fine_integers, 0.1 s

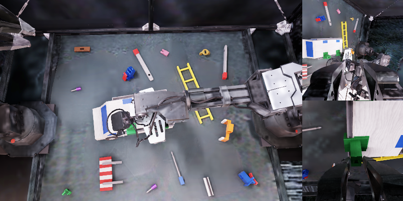R -17 -18 156, 9 -23 -97, 98 17 5, 18. L 69 250 475, 26 -71 -66, 16 -64 75, 27. Camera -188 29 822, 34 -2 -94, -3 -100 1
-1712,-1753,15627,18834,22321,-1724,1761,6917,25047,47489,22742,3264,2196,2724

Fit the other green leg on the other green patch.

-658,-1437,14988,19169,22487,-2537,0,6916,25048,47490,22721,3258,2202,2713
